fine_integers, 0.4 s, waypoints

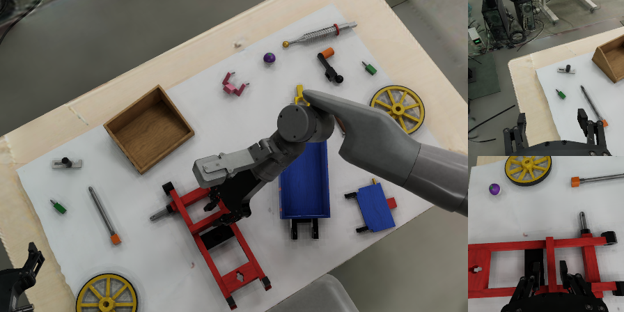R 382 -13 76, -6 71 -70, 99 -4 -12, 27. L 465 317 194, 78 -22 -58, -28 -96 -1, 70. Camera 189 64 1038, 27 -16 -95, -51 -86 0
38163,-1256,7606,-17972,-16465,-6347,2666,46457,31738,19432,26668,-3860,13686,7040

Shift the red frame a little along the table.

38213,-560,5725,-18029,-16447,-6205,2662,46457,31738,19432,26668,-3860,13686,7040
